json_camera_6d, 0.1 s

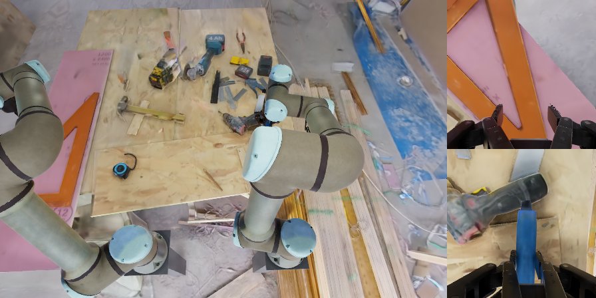R 198 -106 1140, 0 50 87, 100 -3 2, 29. L -801 -110 1055, 0 49 87, -77 -56 32, 67. Camera 1036, 0 -49 -87
{"right": {"position": [0.198, -0.106, 1.140], "rotation": [-0.041, -0.866, 0.498, 0.999, -0.034, 0.023], "gripper": 0.029}, "left": {"position": [-0.801, -0.110, 1.055], "rotation": [-0.644, 0.667, -0.376, -0.765, -0.560, 0.316], "gripper": 0.067}}

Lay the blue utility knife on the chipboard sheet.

{"right": {"position": [0.172, -0.023, 1.116], "rotation": [-0.094, -0.863, 0.497, 0.996, -0.080, 0.049], "gripper": 0.000}, "left": {"position": [-0.801, -0.110, 1.055], "rotation": [-0.644, 0.666, -0.376, -0.765, -0.561, 0.317], "gripper": 0.066}}
